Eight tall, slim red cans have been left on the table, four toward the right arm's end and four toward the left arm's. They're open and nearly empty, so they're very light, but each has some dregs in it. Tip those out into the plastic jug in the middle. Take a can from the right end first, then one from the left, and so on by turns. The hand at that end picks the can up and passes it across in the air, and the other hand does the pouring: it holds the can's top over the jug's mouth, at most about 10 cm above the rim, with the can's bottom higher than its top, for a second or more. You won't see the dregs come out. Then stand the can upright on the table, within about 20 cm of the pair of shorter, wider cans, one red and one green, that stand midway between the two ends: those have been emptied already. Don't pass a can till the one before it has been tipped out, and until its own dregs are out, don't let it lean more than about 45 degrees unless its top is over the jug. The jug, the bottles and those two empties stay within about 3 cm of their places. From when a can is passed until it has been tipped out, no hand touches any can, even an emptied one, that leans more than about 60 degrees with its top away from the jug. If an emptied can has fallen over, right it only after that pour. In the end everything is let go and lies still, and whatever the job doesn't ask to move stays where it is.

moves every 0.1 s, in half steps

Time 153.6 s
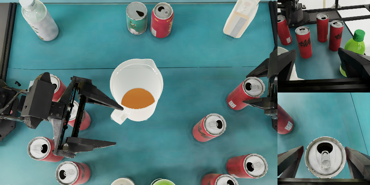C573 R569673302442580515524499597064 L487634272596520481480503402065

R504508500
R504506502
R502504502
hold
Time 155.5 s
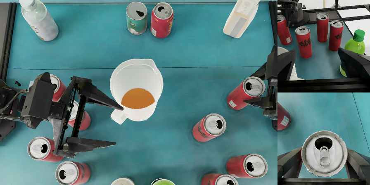C573 R571676302445582516526499597055 L487634272596520481480503402065

R500480498
R498470500
R494470502
R490476501
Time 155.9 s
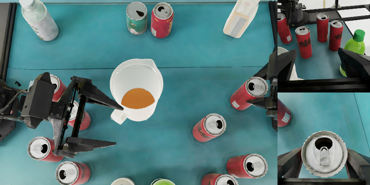C573 R572675301447583515525499597055 L487634272596520481480503402065

R490482501
R490482503
R490482501
R490482501
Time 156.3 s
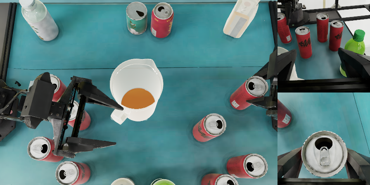C573 R571674301446583515525499597055 L487634272596520481480503402065

R494486502
R496492502
R498496502
hold
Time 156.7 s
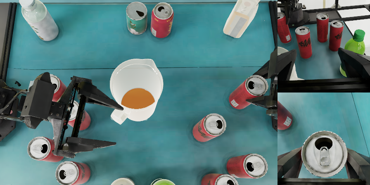C573 R571673302445582515525499597055 L487634272596520481480503402065

hold
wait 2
R500488500
R500476500
R500458500
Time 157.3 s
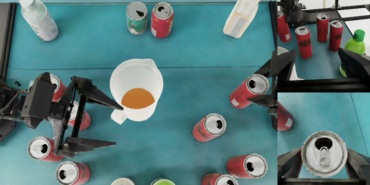C573 R570670302445582515525499597055 L487634272596520481480503402065

R500448500
R500440500
R502434500
R502436500
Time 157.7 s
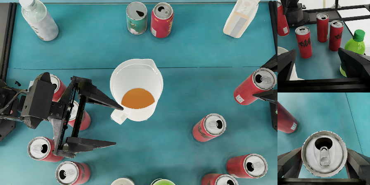C573 R570661302445582515525499597055 L487634272596520481480503402065

R502440500
R502462500
R502484500
hold
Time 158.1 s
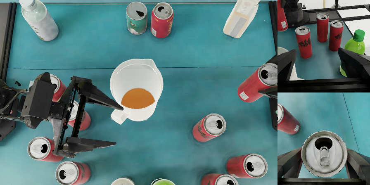C573 R570653302445582515525499597055 L487634272596520481480503402065

hold
hold
R482480493500494498490
R463458483500488498490
R440436470500480498490
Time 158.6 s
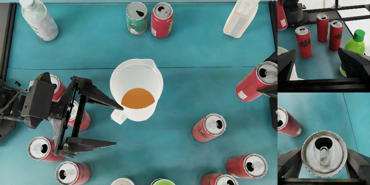C573 R568650301445582515523499597055 L487634272596520481480503402065

R425424460498474500490
R413424454498474500490
R405430451500476500490
R409450449500478500490
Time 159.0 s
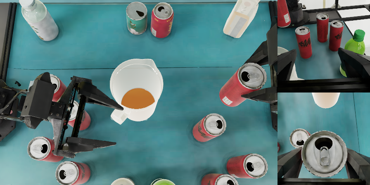C573 R551636294443582505507499600055 L487634272596520481480503402065

R417466456500482500490
R425474460500486500490
R452484472500490500490
R450488470500490502490
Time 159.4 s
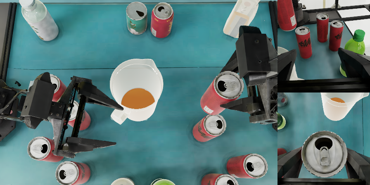C573 R540632289444583501501499600055 L487634272596520481480503402065

R440488466500490502490
R427486459500488502490
R452488468500490502490
R452488468500492502490
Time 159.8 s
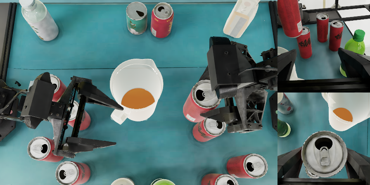C573 R529631284445583499495499600055 L487634272596520481480503402065

R442486464500492502490
R429484457500490504490
R452486466500492504490
R452484468500494504490
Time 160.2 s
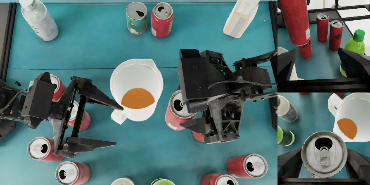C573 R518631279445583496491498600055 L487634272596520481480503402065

R446482466500494502490
R442482464498492502490
R454484469498494502490
R464484471500496504490
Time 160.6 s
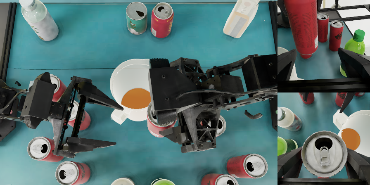C573 R508630275445583495489499599055 L487634272596520481480503402065

R472484474500496504490
R476484474
R481484481498496502490
R487484481
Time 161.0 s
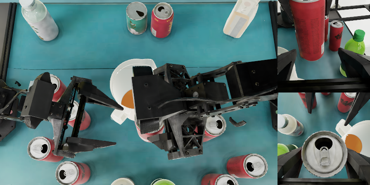C573 R503630273445583494488499599055 L487634272596520481480503402065

R491484483
R491484483
R491482483
R491480483
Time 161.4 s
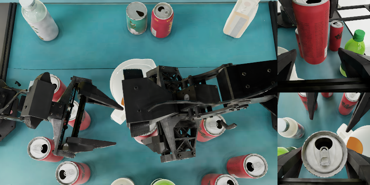C573 R501629272445584494487499599055 L487634272596520481480503402065

R497482486
R503484488
R507484490
R507484490
R507484490
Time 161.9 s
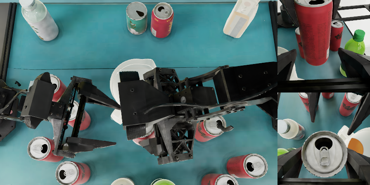C573 R500629271446584493487499599055 L487634272596520481480503402065

R507484492
R506484496
R504484498
R504488500
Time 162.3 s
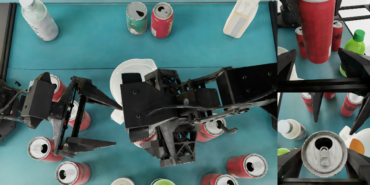C573 R500628270445583493486499599055 L487634272596520481480503402065

R502492500
R502496500
hold
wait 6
L516494497
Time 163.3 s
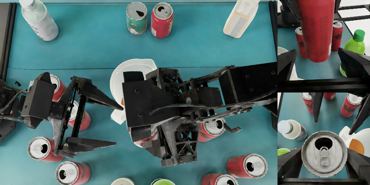C573 R500627270444583493486499599055 L488634272596520481480503402065

L535490492
L551492492
L557500490
L551502490
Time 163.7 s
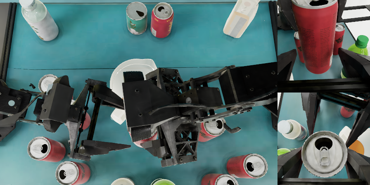C573 R500627270444583493486499599055 L496634270596521481480503402065

L545500491
L535498492
L528496496
L516492497500500498478
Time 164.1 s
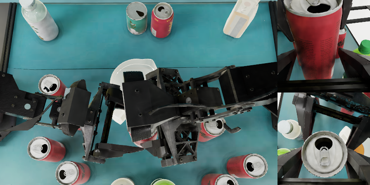C573 R500627270444583493486499599055 L501636269596521481480503402060

L508490499500500498478
L502490498500500498488
L502490500500500498489
L502490500500500498489
L502492500500500498489
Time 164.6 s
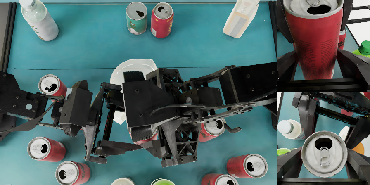C573 R500627270444583493486499599055 L502636269596522481480503402055

R500502500500498500514 L502492500
R500502500500498500510 L502492500
R500504500500498500508 L502494500
R500504502
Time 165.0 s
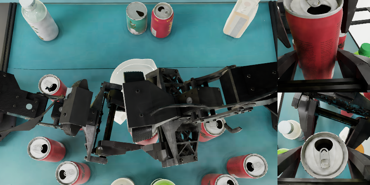C573 R500627270444582492485499599064 L502634269596521481480503402055

R500504502
R502504502
R502504502
R524486506500502502500
R545466511
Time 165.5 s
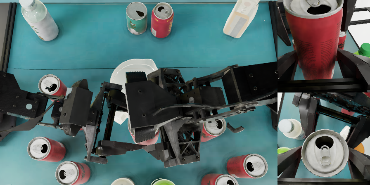C573 R502626270444582492485499599064 L502634269596521481480503402055

R549458512500500506500
R555454510499500512500 L496504502492498501490
R559452512497502516500 L494506504486496503490
R553456510497502518500 L494506504484496503490
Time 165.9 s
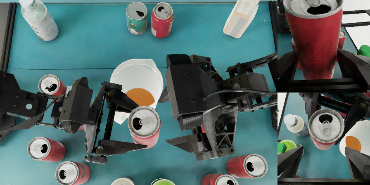C573 R512617272437577491485499599064 L502634269596520481481498402055

R547460509496502526500 L489510507475494506490
R545464509494500532500 L487514511465490508490
R542466507493500536500 L485514513461488507490
R538470507493500538500 L485514517459488507490
